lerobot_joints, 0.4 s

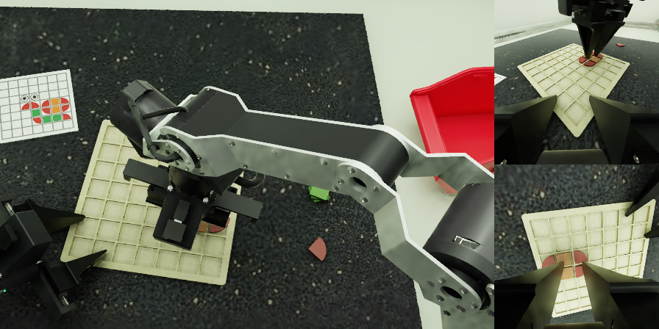R joints 49 118 80 -46 2 -112, 266 0 28, 7 5 -100, 33 94 7, 30. L joints -15 99 7 50 31 29, 238 132 14, 47 -66 -58, -84 -55 -5, 54. Camera 9 3 691, 44 -11 -89, -5 -99 10
{"right_j1.pos": 48.6, "right_j2.pos": 118.5, "right_j3.pos": 80.0, "right_j4.pos": -45.7, "right_j5.pos": 2.0, "right_j6.pos": -112.1, "right_grip.pos": 34, "left_j1.pos": -15.1, "left_j2.pos": 98.7, "left_j3.pos": 7.2, "left_j4.pos": 50.0, "left_j5.pos": 30.6, "left_j6.pos": 28.5, "left_grip.pos": 61}

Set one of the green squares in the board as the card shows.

{"right_j1.pos": 43.4, "right_j2.pos": 113.0, "right_j3.pos": 75.8, "right_j4.pos": -46.6, "right_j5.pos": 1.4, "right_j6.pos": -99.0, "right_grip.pos": 34, "left_j1.pos": -14.9, "left_j2.pos": 100.0, "left_j3.pos": 6.1, "left_j4.pos": 46.3, "left_j5.pos": 27.9, "left_j6.pos": 29.3, "left_grip.pos": 60}
